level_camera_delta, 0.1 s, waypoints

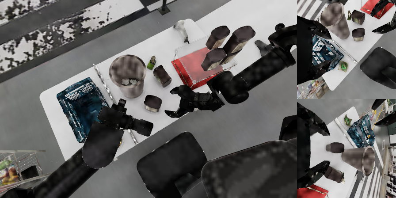R 91 796 234, -67 71 21, 30 0 95, 97. L -139 690 139, -16 96 22, -34 15 -93, 88. Camera 956, 0 95 30, 100 0 0

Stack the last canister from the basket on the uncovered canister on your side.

R490514500500500499500 L492496494501500502501
